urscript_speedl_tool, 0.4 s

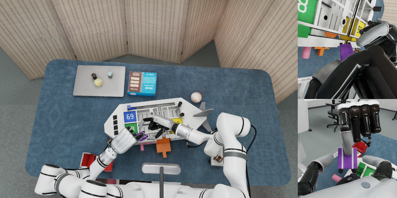R -6 1101 304, -79 25 -56, -59 -7 81, 53, tips 2 90 131, -7 137 148, -14 80 85, -30 80 74, -46 82 67. L -28 1109 287, 75 60 26, 51 -79 35, 20, tips 7 98 120, 27 116 143, 22 86 74, 40 82 70, 57 84 61. Camera 1337, 1 92 40, 100 -1 0

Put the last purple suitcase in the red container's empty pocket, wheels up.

speedl(in_tool([0.003, 0.002, 0.058, 0.05, 0.03, 0.01]), a=5) # right
rq_move(113) # right
set_thumb([0.000, 0.000, 0.000]) # right
set_index([0.000, 0.000, 0.000]) # right
set_middle([0.000, 0.000, 0.000]) # right
set_ring([0.000, 0.000, 0.000]) # right
set_little([0.000, 0.000, 0.000]) # right
speedl(in_tool([0.000, 0.000, 0.000, 0.00, 0.00, 0.00]), a=5) # left
rq_move(254) # left
set_thumb([0.000, 0.000, 0.000]) # left
set_index([0.000, 0.000, 0.000]) # left
set_middle([0.000, 0.000, 0.000]) # left
set_ring([0.000, 0.000, 0.000]) # left
set_little([0.000, 0.000, 0.000]) # left
